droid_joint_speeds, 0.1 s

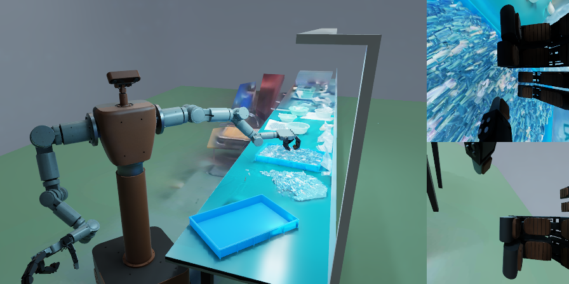R joints 112 -90 29 39 -65 -102 -18, 473 -443 -15, 67 24 -70, -23 97 11, 144, tips -79 -43 124, -125 -204 92, -101 -217 86, -14 -82 62, 5 -92 53. L joints -95 -8 -16 41 35 -45 5, 150 1071 68, 0 9 -100, 4 99 9, 33, tips -72 78 104, -74 120 110, -52 133 110, -12 83 62, 8 92 54. Torso joints 47. Base. Camera 1593 -466 863, -80 50 -34, 53 85 0

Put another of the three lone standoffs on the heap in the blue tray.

[0.00, 0.00, 0.00, 0.00, 0.00, 0.00, 0.00, 0.01, 0.000, 0.000, 0.000, 0.000, 0.000, 0.000, 0.000, 0.000, 0.000, 0.000, 0.000, 0.000, 0.000, 0.000, 0.000, 0.11, 0.26, 0.30, 0.71, -0.04, -0.56, -0.17, 0.76, 0.000, 0.000, 0.000, 0.000, 0.000, 0.000, 0.000, 0.000, 0.000, 0.000, 0.000, 0.000, 0.000, 0.000, 0.000, 0.000, 0.000, 0.000, 0.00]
